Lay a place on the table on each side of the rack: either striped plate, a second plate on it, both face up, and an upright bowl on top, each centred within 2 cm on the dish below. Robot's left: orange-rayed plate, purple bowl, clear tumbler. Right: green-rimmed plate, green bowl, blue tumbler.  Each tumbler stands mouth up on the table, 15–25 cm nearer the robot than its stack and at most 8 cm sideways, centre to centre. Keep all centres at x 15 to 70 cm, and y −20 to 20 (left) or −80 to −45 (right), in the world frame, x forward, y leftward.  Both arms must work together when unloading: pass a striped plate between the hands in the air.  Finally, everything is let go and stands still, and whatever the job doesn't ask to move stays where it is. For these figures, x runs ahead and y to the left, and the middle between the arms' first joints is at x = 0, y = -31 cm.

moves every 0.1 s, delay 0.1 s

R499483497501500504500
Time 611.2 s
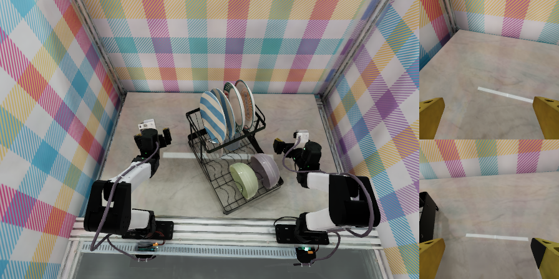C559 R588714380486536592599511511093 L437706386482544588597496522093

R497467493503501507500
R491444481506502510500
R485428472509502512500
R471438460507500510460
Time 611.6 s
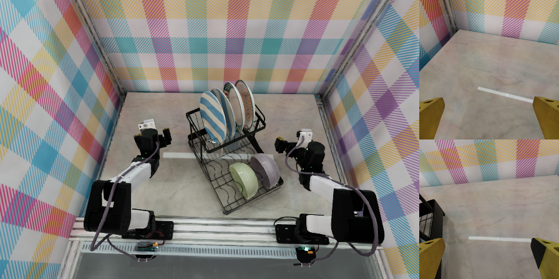C559 R586700376485528595598517511093 L437706386482544588597496522093

R461457452503498509460
R452468453500496507460
R451471457498496505480
R449474466495495502490
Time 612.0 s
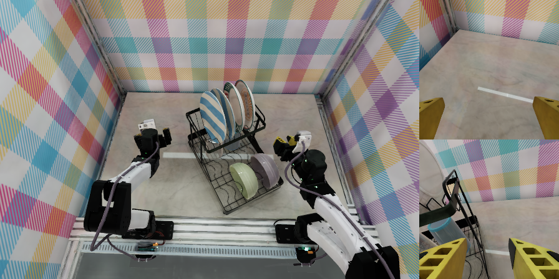C559 R566685361471519594594523524035 L437706386482544588597496522093

R449468475494496500500
R448461478496497499500
R447459478498498499500
R445466480499501496500
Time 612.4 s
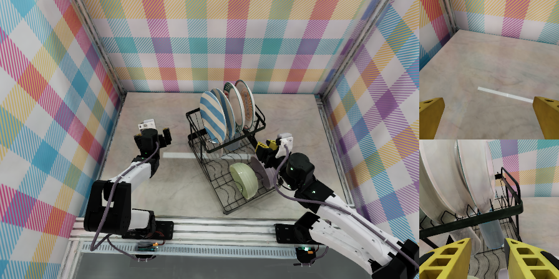C559 R546675352459521589590524536035 L437706386482544588597496522093

R445466482501504495500
R443465491504512495500
R441465499507518496500
R467472505506518499500
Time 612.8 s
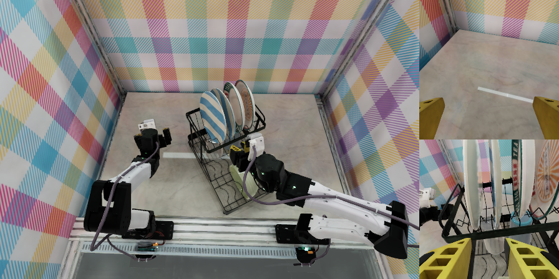C559 R517667346458526587591514540035 L437706386482544588597496522093

R494479507505515501500
R513481507504511504500
R512481505503508505500
R508482503503506505500
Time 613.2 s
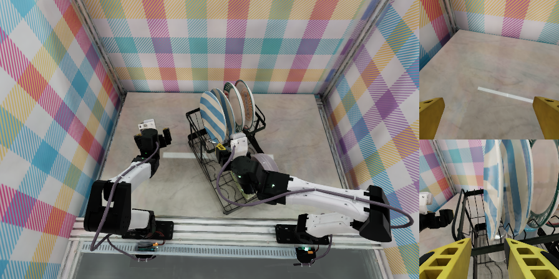C559 R514666347466525591594510532035 L437706386482544588597496522093

R507482502502504505500
R506483502502504505500
R505483502502503505500
R505483502502503505500
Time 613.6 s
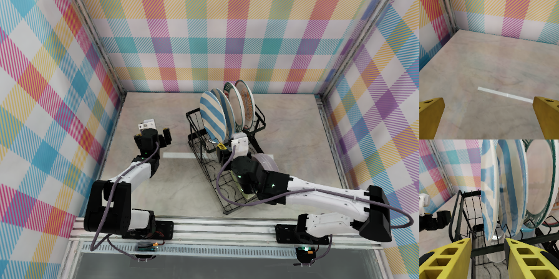C559 R514666347468525591595510531035 L437706386482544588597496522093

R505483502502503505500
R504483501502503505500
R504483501502503505500
R505483502502503505500
R505483502502503505500
R504483502502503505500
R504483501502503505500
R504483502502503505500
R504483502502503505500
R504483502502503505500
R504483502502503505500
R504483502502503505500
R504484501502502504500
R503488500501501504500
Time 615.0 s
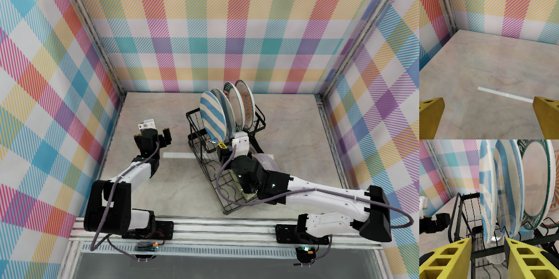C559 R515664348469523592595511529035 L437706386482544588597496522093

R502492500
R502494500
R502494499
R502490507501502502500
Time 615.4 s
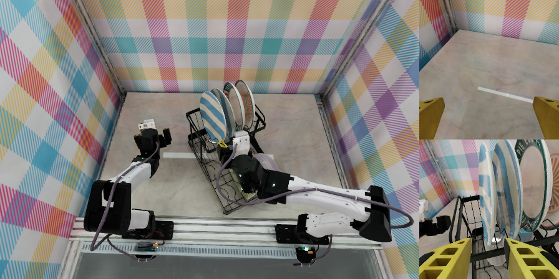C559 R515664348469523592595512529035 L437706386482544588597496522093

R503486515501505503500
R501489520501506502500
R497498520500505499500
R493510518498504496500
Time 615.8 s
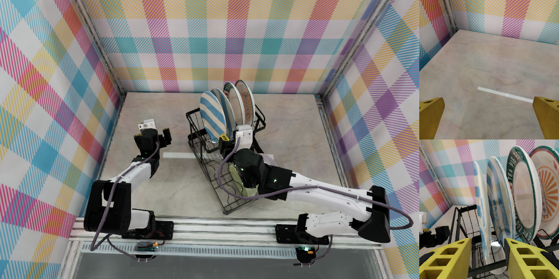C559 R516658352473520594596515524035 L437706386482544588597496522093

R492511517498504496500
R494509517498503497500
R495509516499503497500
R496510516499503496488
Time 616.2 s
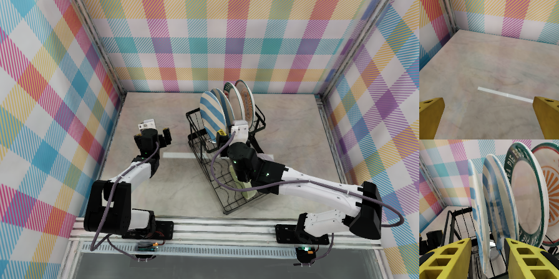C559 R515660358478522595597514519035 L437707386482544588597496522093

R494510515498503497488
R496507511499502497484
R499506506499501498490
R500506503499500498482
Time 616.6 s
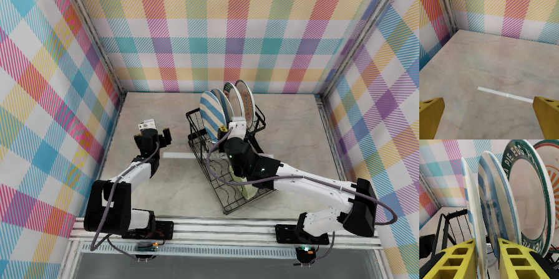C559 R514661361480523595598513518014 L437707386482544588597496522093

R502507503499501497486
R505507504499503497495
R505507504499504499495
R505507504499504500495
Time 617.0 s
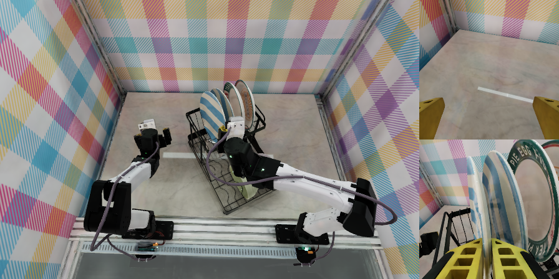C559 R513661360478523595597511520006 L437707386482544588597496522093

R505507504499504500496
R505507504499504500496
R506489504501504503496
R507472503504505507496
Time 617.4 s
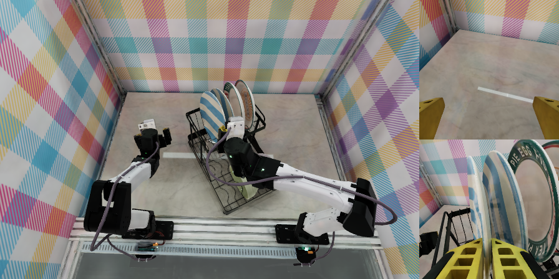C559 R513661360478523595597510520006 L437707386482544588597496522093

R508456501506505510496
R509440499509506514496
R512424497512506519496
R514410496515507523497
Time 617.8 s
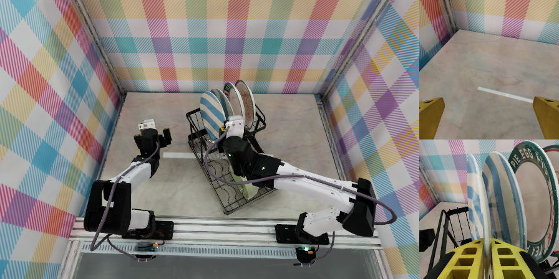C559 R514659361480524595598506519005 L437707386482544588597496522093

R514405493517505524497
R515406490517504523497
R512423491514495520497 L511493494501507499500
R510439492510487517497 L522485487501514498500
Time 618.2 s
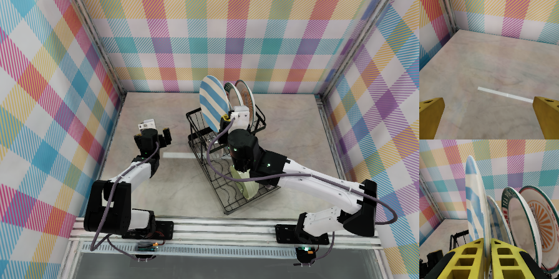C559 R515641360482512598598514517005 L437706386482544588597496522093

R509450488508476514497 L536468477505523497500
R506456484507467512497 L546454470509530495500
R508460478509463508497 L552444466512534495460
R506464473510461505497 L554441465512536496460
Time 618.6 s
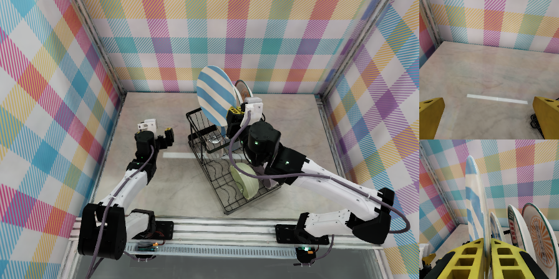C559 R520633359463508592591521535005 L446690379505532595599490499075

R504469469514460502497 L554444463511536497471
R504472467517460501497 L554442461511536497491
R505475463522461501497 L553437458513536496495
R506473458525462503497 L552435454514536496500
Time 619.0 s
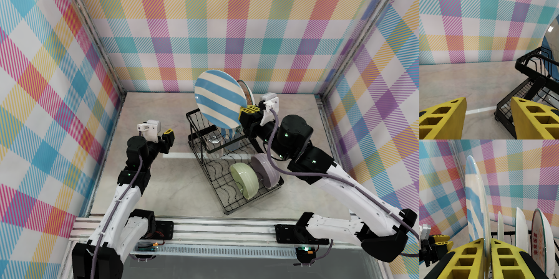C559 R526633357438507578578516560005 L460673367536519591593487466046

R507476455526462505497 L550438451514536496500
R509474454527463507497 L549439449513536496500
R513471455526464509497 L547439447513536496500
R514470455525464509497 L545438446513536496500
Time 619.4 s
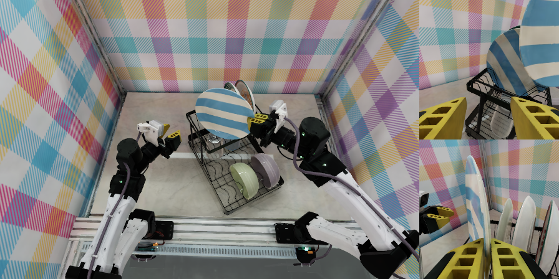C559 R531639353422506563563513577005 L471657356561506579579489439046

R516470453523464508497 L543438445513536496500
R518474452521464506497 L541438445512537496500
R510476455519470504497 L528457459508527497500
R502478460517477503497 L516473473505517498500
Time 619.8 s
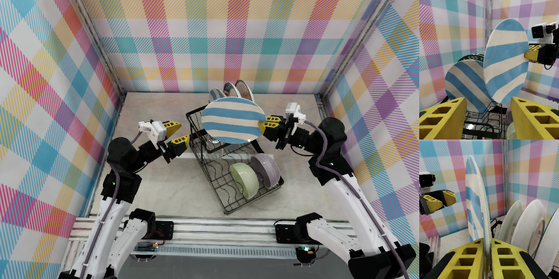C559 R540638348409496542541509591005 L484636339586492551551499414046

R496481466514483502497 L507490487501508499500
R496484473512489502497 L504493492500505499500
R498487480510493502497 L503492493501503499500
R499489484509495502497 L502492494501503499500
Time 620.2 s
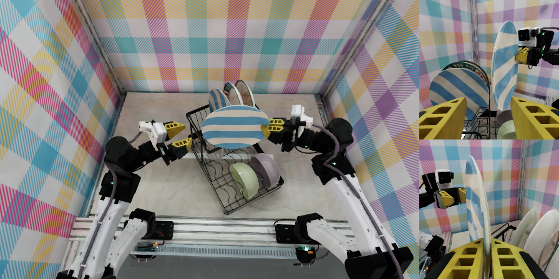C559 R539635343405494531531504595005 L485636337588492546546499411046

R499490486508495502497 L502491494
R499491486507495502497 L501491495
R499491487507496502497 L501491495
R499492487507496502497 L501491495
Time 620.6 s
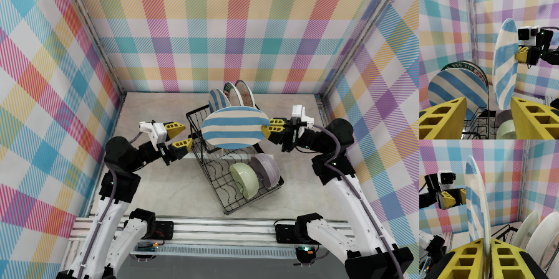C559 R539634342405493530530503595005 L485636337589492545545499411046

R499492488507496501497 L501491495
R500492488507497501497 L501491496
R500492488507496501497 L501491496
R500492488507497501497 L501491496
R500492488507497501497 L501491495
R500492488507497501497 L501491495
R500492488507497501497 L500492495
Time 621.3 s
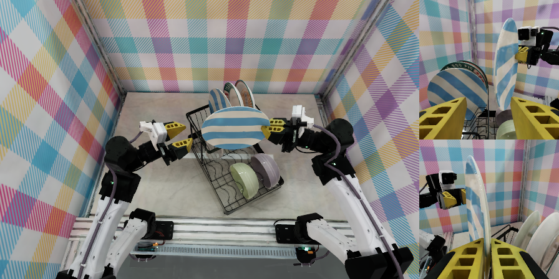C559 R539634342405493530530503595005 L485635337589492545545499411046

R500492488507497501497 L501493496
R500492488507497501497 L500492496
R500492489507497501497 L500492496
R500493490507497501497 L500493496
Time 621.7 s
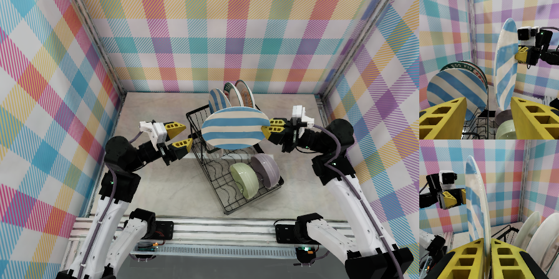C559 R539634341405492529529502596005 L485635336589492545545499411046

R499495493505498501497 L500493496
R499498496504498501497 L500493497
R499499497 L500493496
R499499497 L500493496
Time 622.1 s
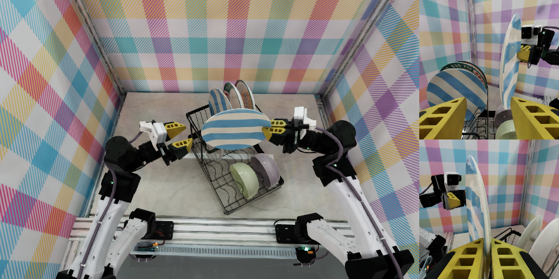C559 R539633340404491527528499596005 L485635336589492545545499411046

R499498497 L500493497
R499499498 L500493497
R499499498 L500493496
R499499498 L500493496
R499499498 L504496494498502499500
R499499498 L507499491496504499500
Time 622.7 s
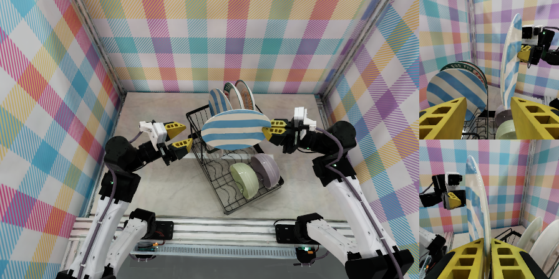C559 R539633340404491527527498596005 L486635336589492544544499410046

R499499498 L512499492496506499500
L514499495495506499500
L517495500498506499500
L519491504501506499500
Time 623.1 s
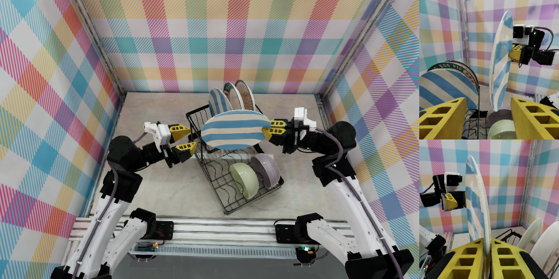C559 R538632339404490526527497596005 L491636333593494536536495407046

L519489508503505499500
L519486508505505498500
L517484507507504498491
L516483506507503498491
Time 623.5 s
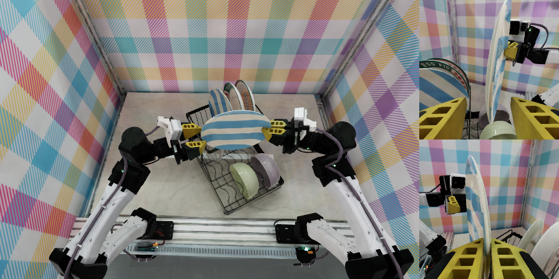C559 R538632339404490526527497596005 L498638336596496528528492404042

L509484504507501498460
L503482500508500497463
L498483500508498497484
L498484498507499497495
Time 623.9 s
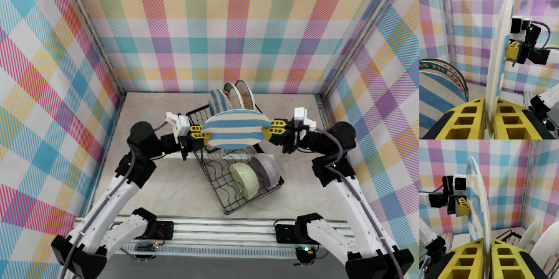C559 R538632340404490527527497596005 L501638338596497526526492404006

L498484498507499497495
L498484498507499497495
L498489499505500498495
L499494499503500499495
L499495499503500499495
L500494498503501499495
L499494499503500499495
L499494499503500499495
L500494499503500499495
L499494499503500499495
L499494499503500499495
L499494499503500499495
L499494499503500499495
L499494499503500499495
L500494499503500499495
L500495498503501499495
L500495498503501499495
L499494499503500499495
L500495498503501499495
L500495498503501500495
L500495498503501499495
L500495498503501499495
L500495498503501500495
L500495498503501500495
L500495498503501500495
L500495498503501499495
L500495498503501499495
L500495498503501500495
L500495498503501500495
R499506501497500499529 L499486496506501498495
R498512502494499498529 L498478494510501496495
R498515504492499498520 L497473492511501495496
R497520509490500497500 L496469492512500494496
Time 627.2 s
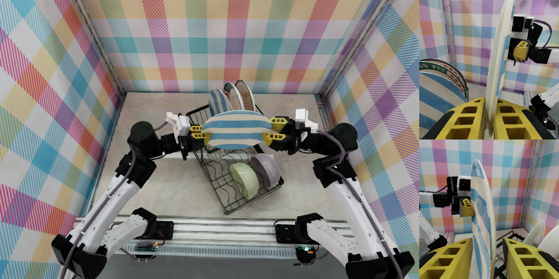C559 R538631337404489524525495597032 L501638338597497526526493404005

R507521509490501498500 L496469492512500494496
R518521508490501499500 L496470492511500494496
R519523510488509500500 L488468486511500495496
R515521511489516502500 L479466480511501495496
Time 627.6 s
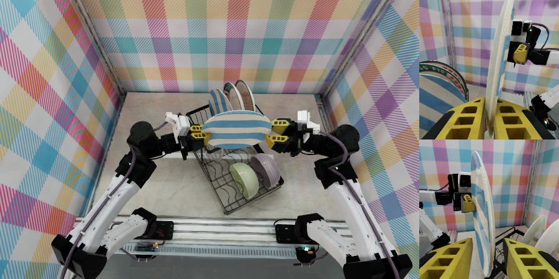C559 R543635338404491527527499596032 L501638338597496525525494403005

R508525511489523502500 L474465478510500496496
R506533518487530502500 L473467476508501497496
R498545528484531498500 L473477481504495495496
R492553537482531494500 L471489489500487492496
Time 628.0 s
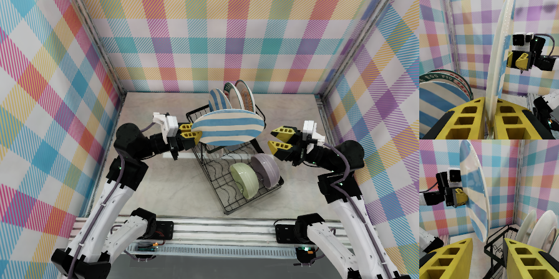C559 R543636332410487541541502591032 L493630335596491527527501404005

R488554545482532489500 L462492493499478486496
R486557551481533486500 L453494498499471481496
R489550551483535485500 L446494513497465478496
R492543549485536485500 L442493524497463475496
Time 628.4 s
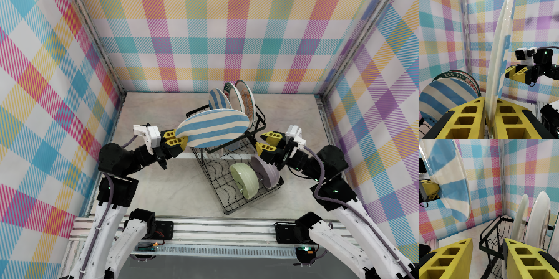C559 R535647339419499558558512581032 L481631331586482547548497412005

R494534542488536486500 L440495534495464474496
R495525535492536487500 L438500541493465472496
R493524531493536488500 L435507548490467471496
R491526529493537488500 L434509549490468470496
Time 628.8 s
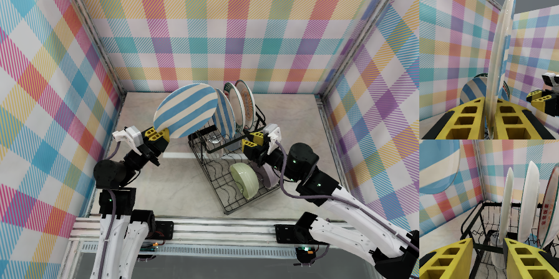C559 R527656346435516575576512564032 L465634343561474575572477434005

R490525526496539489500 L434514548491471468496
R491522524498540490500 L436518546491474467496
R500515520500532493500 L441526541491477466496
R510506517502524496500 L446528537493480466496
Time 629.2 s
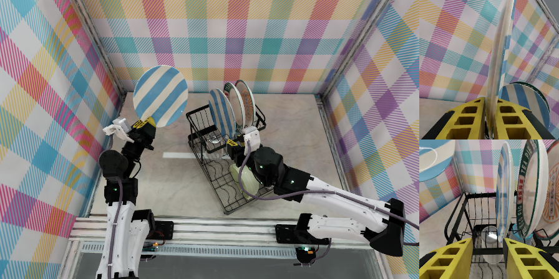C559 R519664350459525588591506541032 L448647362532483593575444464005

R515500513502517498500 L455535535492483466496
R511498509502512498500 L460538534493484467496
R506499507501509498500 L467540533493485468496
R504501505501507497500 L471543533494485469496
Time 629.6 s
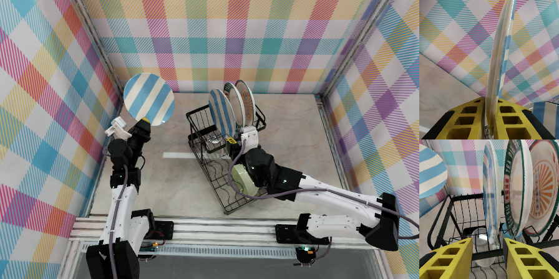C559 R523663352468524592595506532032 L438671377514504599557418495005

R503502505501506497500 L475543534495485470496
R502503504501505497500 L477540536497484470496
R501503504500505497500 L478537538499483471496
R501503504500505496500 L479532541502482472496
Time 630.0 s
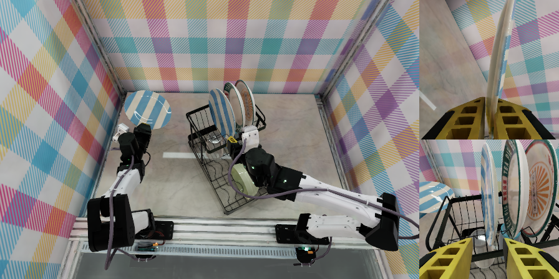C559 R523663352468523592595506531032 L431699387502529596530409527005

R502503504501505497500 L480530543505481474496
R502503504501505496500 L479526546508479476496
R501504504500505496500 L484497538514483484496
R501504504500505496500 L488472528518488491496
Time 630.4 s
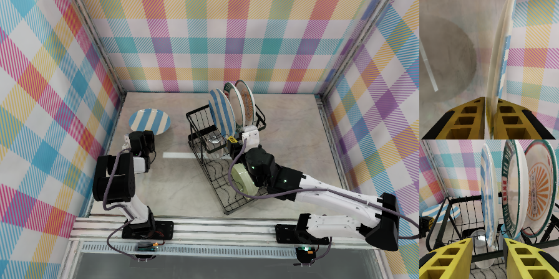C559 R523663352468523592595506531032 L428723394496546589505411546005

R501504504500505496500 L492453521521493497496
R501504504500505496500 L493450521522495500496
R501505504500504496500 L494455518519496501496
R501506503500504496500 L495460515517497501496
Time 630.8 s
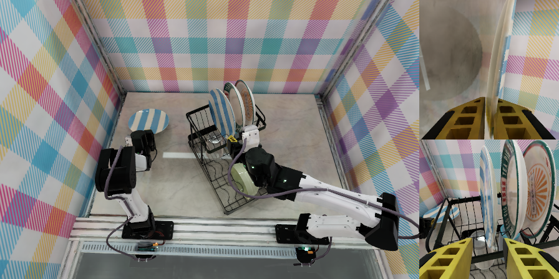C559 R523662352470523593595506529032 L427723397493543590497410543005

R501507502500503496500 L495463514515497502496
R501506502500502496500 L495463513515497502496
R500506502500501497500 L495464513515497502496
R500506501499501497500 L495464513515497502496
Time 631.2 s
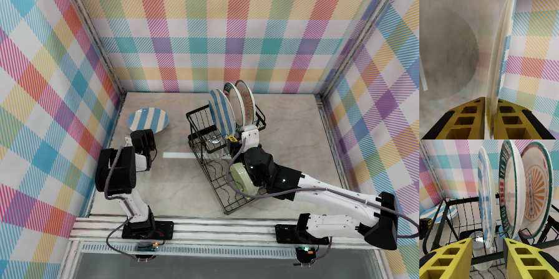C559 R523662353471522593596505528032 L427723397493543590496410542005

R500506501499501497500 L495464513515497502496
R500506501499501497500 L495464513514497502496
R500506501499501497500 L495464513514497502496
R500506501499501497500 L496466512514497502496
R500506501500501497500 L497467512513498501496
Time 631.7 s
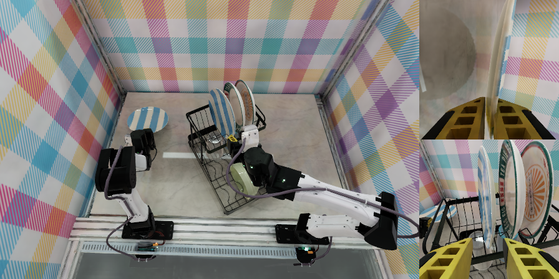C559 R523663353472523593596505528032 L426722398492541591496409541005

R500504501 L497468511513498501496
R500502501 L498469511512498501496
L498469511512498502496
L498469511512499502496
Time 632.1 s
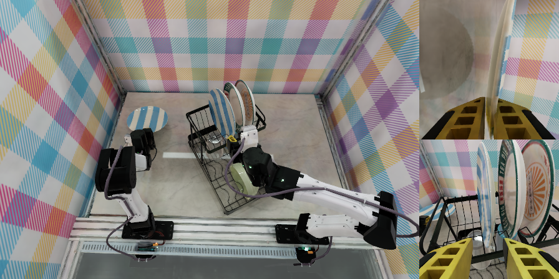C559 R523663353472524593596504527032 L426722398491541591496409541005

L498469510512499502496
L497469510512499502496
L497469510512499502496
L497469510512499502496
L497469510512499502496
L497469511512499502496
L498471510512499501496
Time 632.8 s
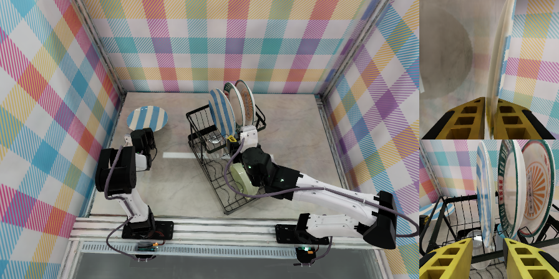C559 R523664353473524593596503527032 L426721398491540591496408539005

L498474508510499501496
L498478506509499501496
L498481505507499501496
L498481505507499501496
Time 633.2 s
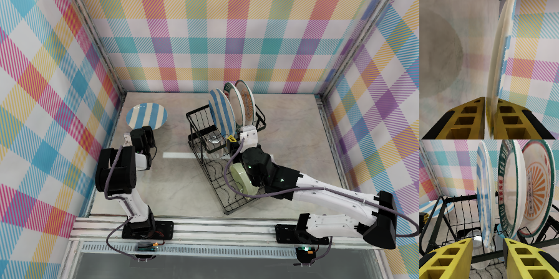C559 R523664353473524593596503527032 L426719399491537593496407537005

L498482505507499501496
L498482505507499501496
R501497505500502501500 L500498501505498501496
R502494511500503501500 L501514498503498500496
R501495516500505501500 L502528496501498500496
R500494519500505501500 L503543492498498499496
R500495520500505501500 L503542489497498499496
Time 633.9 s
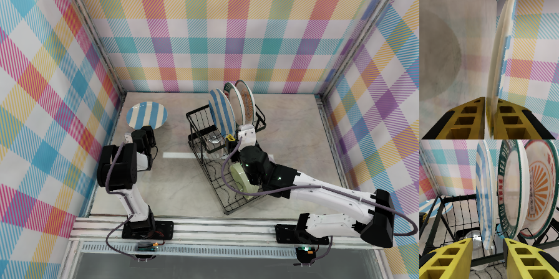C559 R522664355475525594597502526032 L426722401490535593497406535005

R499496519500505501500 L502532489
R499495518500505501500 L501518493
R499495518500504501500 L500511495504499500496
R500494518500505501490 L501507495503499500496
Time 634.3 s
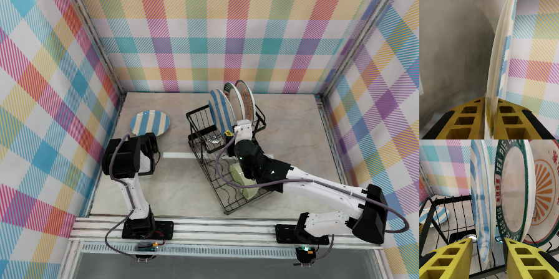C559 R521666361480527594598499521032 L427733399490538592496408538005

R501495518500505501490 L501506494
R503495513500504502485 L502516488496499499514
R506495508501503502491 L503527482491499499514
R506494505501502502482 L503529482484499497513
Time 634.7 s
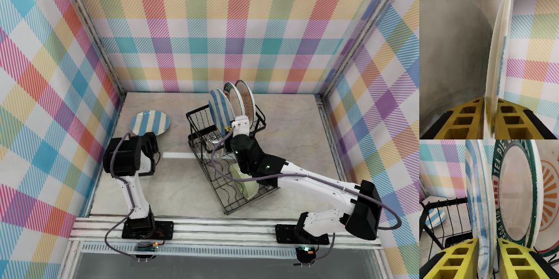C559 R521666364483527595598499518014 L426732400490535593496406535018

R505494504501502502487 L503534482476499496500
R505494503501502502495 L504535469472499496500
R506495504 L506531459472500496500
R507477503503503504500 L508528451474500496500
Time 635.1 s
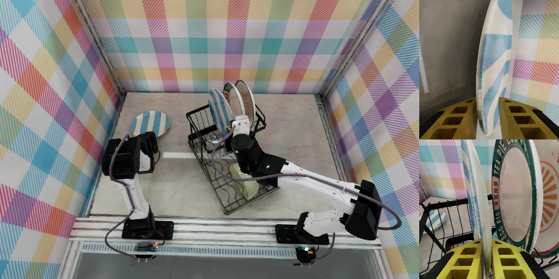C559 R521666364482527595598500519006 L427732398490545589495411545020

R508460503506503507496 L509532444474500496500
R509443501509503510496 L510533436476500496500
R511428500512504514496 L510529433480500497500
R513416498515504517496 L509515447482500497500
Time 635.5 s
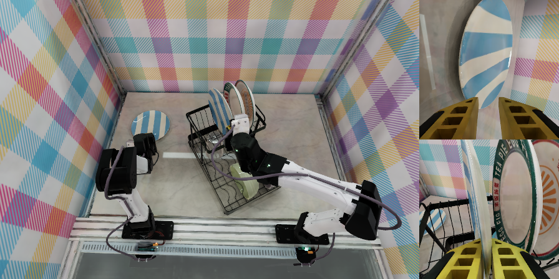C559 R521662364482527595598498520006 L427727390490549587495413549020

R517408495517505519496 L506503463483500497500
R518406492517505520496 L505511473483500497500
R519403490518504522496 L505526475482500497500
R517407488515500529496 L505543474479500497500
